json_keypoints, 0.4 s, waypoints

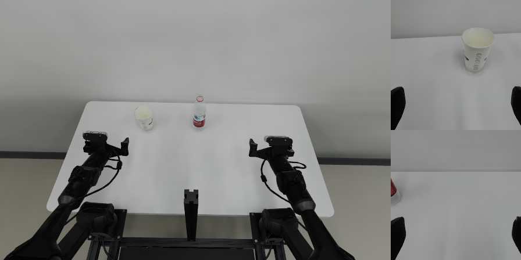R 259 -284 222, 89 8 -44, 6 -100 -4, 100. L 254 297 213, 88 -2 -47, -4 -100 -2, 100. Camera -191 -21 934, 57 1 -82, 3 -100 1
{"right": {"points": [152.0, -293.0, 275.4, 255.3, -224.2, 224.7, 262.9, -343.6, 219.6]}, "left": {"points": [147.7, 299.7, 269.3, 251.6, 237.0, 212.1, 256.0, 356.7, 214.3]}}

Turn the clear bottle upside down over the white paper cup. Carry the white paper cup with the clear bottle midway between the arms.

{"right": {"points": [276.7, -219.1, 210.8, 367.9, -129.3, 170.9, 401.6, -244.3, 169.0]}, "left": {"points": [256.1, 275.2, 197.3, 357.7, 203.2, 147.7, 371.7, 322.2, 148.2]}}
